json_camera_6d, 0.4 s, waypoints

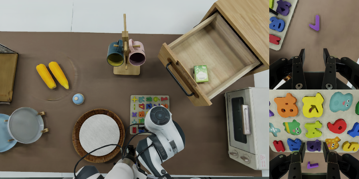R 85 216 808, -1 38 93, 100 1 0, 42. L 7 335 761, 25 5 97, 35 93 -14, 42. Camera 859, 0 -15 -99
{"right": {"position": [0.085, 0.216, 0.808], "rotation": [0.006, -0.925, 0.379, 1.000, 0.007, 0.003], "gripper": 0.042}, "left": {"position": [0.007, 0.335, 0.761], "rotation": [0.904, -0.373, -0.211, 0.350, 0.926, -0.139], "gripper": 0.042}}

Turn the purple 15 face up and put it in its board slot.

{"right": {"position": [0.085, 0.225, 0.799], "rotation": [0.009, -0.974, 0.225, 1.000, 0.009, -0.004], "gripper": 0.002}, "left": {"position": [0.007, 0.335, 0.761], "rotation": [0.904, -0.371, -0.211, 0.349, 0.927, -0.138], "gripper": 0.042}}
